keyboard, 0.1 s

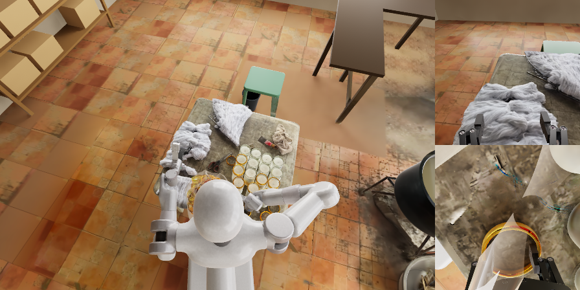R 163 1426 318, -6 100 4, 65 1 76, 45. L -223 1212 676, 14 24 96, 99 -2 -14, 71. Camera 1454, -1 87 49, 100 1 0

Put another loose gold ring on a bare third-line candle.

R> r1 w1 z10
